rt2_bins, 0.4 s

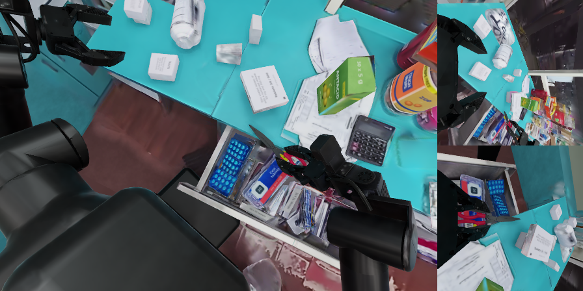R 386 -63 36, -2 59 -81, 100 2 -1, 36. L 266 444 196, 75 -30 -59, -37 -93 0, 103. Camera 180 10 668, 14 14 -98, 71 -70 0

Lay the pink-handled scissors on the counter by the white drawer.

0 151 164 121 122 128 156 255 128 128 128 128 128 128 0
